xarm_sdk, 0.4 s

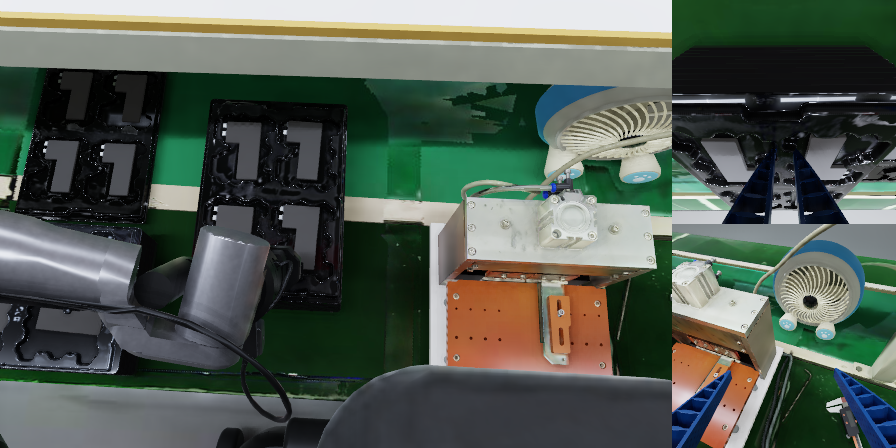R 243 -412 265, 77 31 -57, 36 -93 -1, 101. L 311 153 126, 34 0 -94, -2 100 -1, 17. Camera 143 38 882, 28 2 -96, 5 -100 0
right.set_servo_cartesian([242.9, -411.8, 264.8, -178.9, -55.5, 20.4])
right.set_gripper_position(850)
left.set_servo_cartesian([311.0, 152.8, 125.6, -179.4, 19.8, -178.4])
left.set_gripper_position(142)

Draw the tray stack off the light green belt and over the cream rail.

left.set_servo_cartesian([288.0, 144.5, 127.4, -178.8, 19.6, -177.9])
left.set_gripper_position(0)
